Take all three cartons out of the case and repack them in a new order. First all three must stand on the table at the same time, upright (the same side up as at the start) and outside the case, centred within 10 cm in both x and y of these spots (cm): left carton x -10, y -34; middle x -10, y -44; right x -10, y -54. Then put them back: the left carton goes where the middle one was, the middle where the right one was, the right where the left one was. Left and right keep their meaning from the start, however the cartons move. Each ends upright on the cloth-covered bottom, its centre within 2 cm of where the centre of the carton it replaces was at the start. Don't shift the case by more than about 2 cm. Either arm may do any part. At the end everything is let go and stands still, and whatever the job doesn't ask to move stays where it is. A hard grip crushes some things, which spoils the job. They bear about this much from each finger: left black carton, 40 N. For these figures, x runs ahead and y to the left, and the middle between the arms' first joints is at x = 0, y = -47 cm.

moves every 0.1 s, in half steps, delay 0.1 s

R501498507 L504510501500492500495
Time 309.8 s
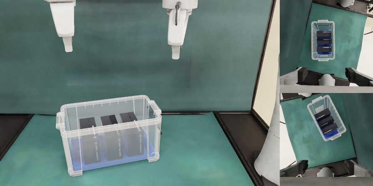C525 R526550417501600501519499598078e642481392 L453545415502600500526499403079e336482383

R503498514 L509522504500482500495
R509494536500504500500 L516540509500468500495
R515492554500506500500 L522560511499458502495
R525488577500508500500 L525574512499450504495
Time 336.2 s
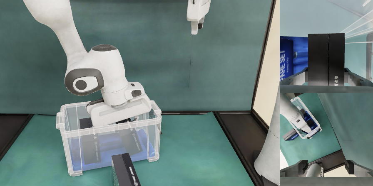C525 R547543457501600501536499593078e645483388 L488620431519598506594480526055e412485410

L507492505501500496495
L506494502501500498495
L504498501501500498508
hold
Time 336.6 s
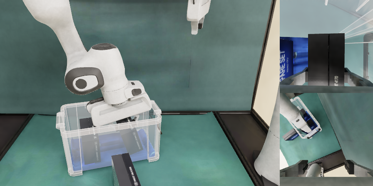C525 R547543457501600501536499593078e645483388 L489619432520598506594479526054e411484410

hold
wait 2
L499492502
L500482504
L500460506
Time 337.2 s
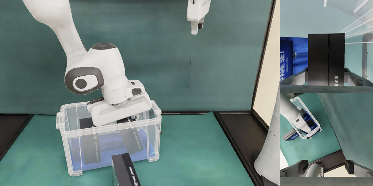C525 R547543457501600501536499593078e645483388 L489619432521598506594479526054e410484409

L497440507
L493412506
L491392507
L488374502
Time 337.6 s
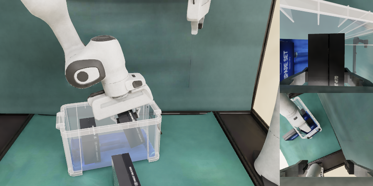C525 R547543457501600501536499593078e645483388 L490612433522597506594477526054e405481407

L487364499
L487356495
L487352495500500506500
L497352480498500510500
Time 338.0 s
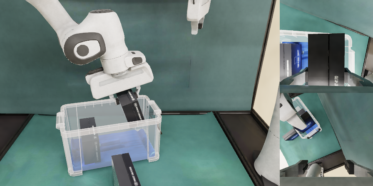C525 R547543457501600501536499593078e645483388 L490592434522597506594478526054e392475399

L511354468496500511500
L529394443496500511500
L543436425496500509500
L553472411496498511500
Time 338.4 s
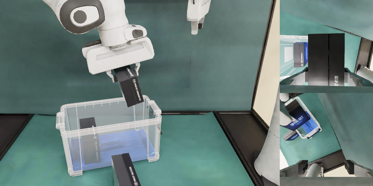C525 R547543457501600501536499593078e645483388 L490573430518598506595481525054e380473391

L544494429496496511500
L547500433496496511500
L552502435496496511500
L560504427497496512500
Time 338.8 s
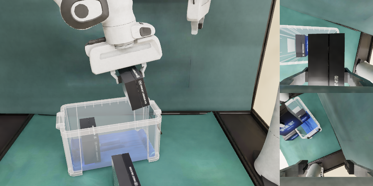C525 R547543457501600501536499593078e645483388 L494570417516599504595484525054e380473389

L554504442498496510500
L555504438499496513500
L556504436501496513500
L561502430501496513500
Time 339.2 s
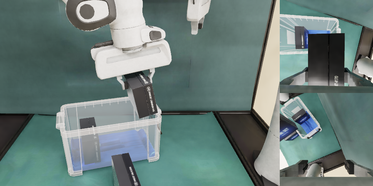C525 R547543457501600501536499593078e645483388 L499571407513599501596487526054e384474390

L553500444502496512500
L554504440502496512500
L557506439502496512500
L561508428502496512500
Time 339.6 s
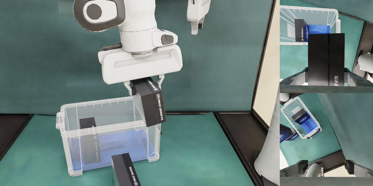C525 R547543457501600501536499593078e645483388 L505571397510599500596490526054e389474391

L553508444502498512500
L551528447502498512500
L549548453502496512500
L550564451504496512500
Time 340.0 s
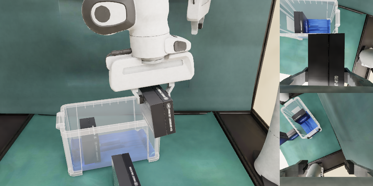C525 R547543457501600501536499593078e645483388 L510572387507600499596493525054e396476392

L545582462503496510500
L541592473503496508500
L536600486502496505500
L529576497503496503500
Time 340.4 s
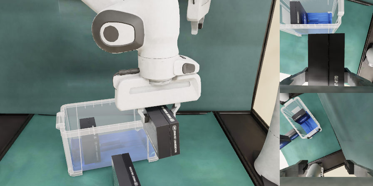C525 R547543457501600501536499593078e645483388 L512583381503600499597498526054e405479395

L527578502504496501500
L525580503506496502500
L523590503506496500500
L520576499506496500500
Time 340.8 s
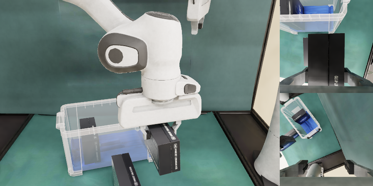C525 R547543457501600501536499593078e645483388 L513595381501600498597499526054e412483398

L520582499
L517584500504496501500
L516584502
L516568502
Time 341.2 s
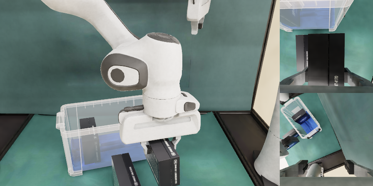C525 R547543457501600501536499593078e645483388 L514604381501600498597500526054e418486399

L517562500506498500500
L517552500506498500500
L520546499506498500500
L520542499506498500500
